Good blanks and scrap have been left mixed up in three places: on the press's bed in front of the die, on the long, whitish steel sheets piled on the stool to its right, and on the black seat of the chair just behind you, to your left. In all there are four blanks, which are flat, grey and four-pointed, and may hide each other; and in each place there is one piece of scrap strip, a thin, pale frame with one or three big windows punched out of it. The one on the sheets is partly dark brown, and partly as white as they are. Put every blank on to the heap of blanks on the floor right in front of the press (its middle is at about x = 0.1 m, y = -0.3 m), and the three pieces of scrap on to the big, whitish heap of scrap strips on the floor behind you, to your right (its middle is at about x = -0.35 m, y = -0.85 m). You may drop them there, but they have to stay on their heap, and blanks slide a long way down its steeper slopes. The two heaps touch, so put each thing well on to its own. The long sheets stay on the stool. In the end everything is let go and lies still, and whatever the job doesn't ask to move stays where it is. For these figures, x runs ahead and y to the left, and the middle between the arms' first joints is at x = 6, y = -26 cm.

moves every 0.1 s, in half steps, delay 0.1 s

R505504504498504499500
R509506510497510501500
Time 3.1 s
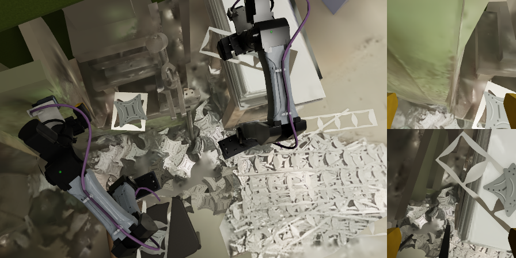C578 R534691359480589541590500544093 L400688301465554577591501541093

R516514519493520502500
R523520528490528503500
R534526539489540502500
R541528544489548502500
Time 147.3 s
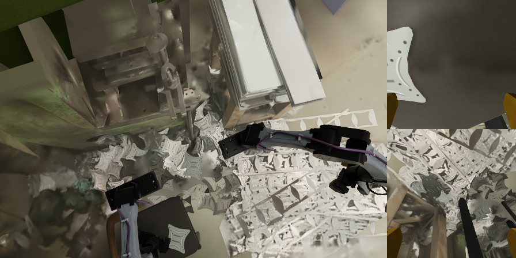C578 R646765259489599499444493418092 L455833184502600506403501526093

R426442557495458518500
R426448553495462518500
R425448550495462518500
R426452546493464517500
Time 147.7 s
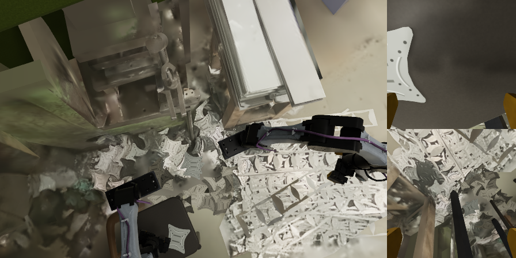C578 R640759269487599497458491409092 L455833184502600506403501526093

R428456541493466517500
R435462535494468515500
R448470518495478513500
R449474515495480513500
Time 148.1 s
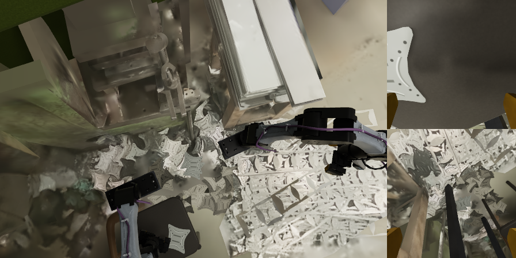C578 R634754276485599494471490405092 L455833184502600506403501526093

R452476514495482513500
R449476517493480512500
R451474515493480512500
R454474512493482512500
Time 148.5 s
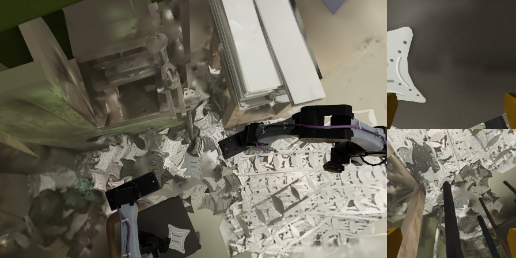C578 R631753278484598494476490403092 L455833184502600506403501526093

R455476510494484510500
R453478510495484513500
R454478508496484511500
R460480504494486510500
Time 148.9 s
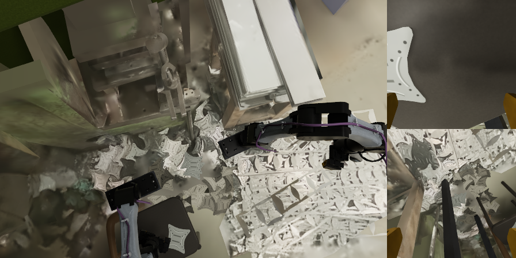C578 R629752280483598493481490402092 L455833184502600506403501526093

R463482503494488510500
R465484501494490510500
R466484500494492510500
R466486500494492510500
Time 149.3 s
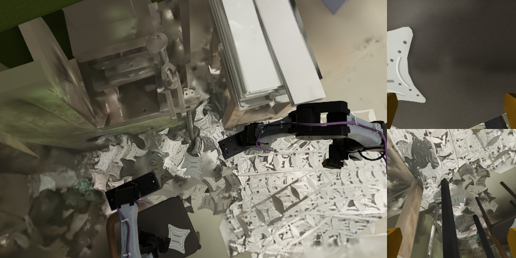C578 R629751281483598493482490402092 L455833184502600506403501526093

R467486498494492510500
R471486497495492509500
R481490499496494505500
R490496498
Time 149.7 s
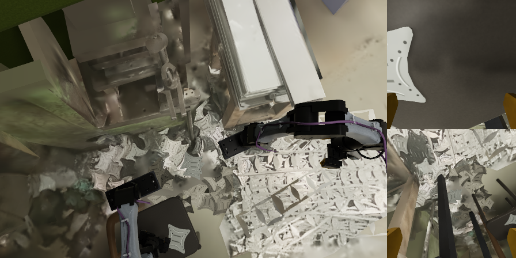C578 R626750281481598490485487402092 L455833184502600506403501526093

R496500500
hold
hold
hold
